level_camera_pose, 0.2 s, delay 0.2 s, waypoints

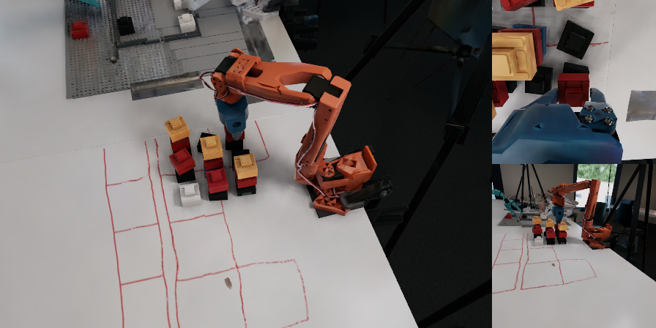R -23 611 447, 2 100 2, -21 -1 98, 30. Camera 658, 0 85 52, 100 0 0
R494653362502600502479499598030

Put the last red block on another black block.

R494653361501600502479498598044
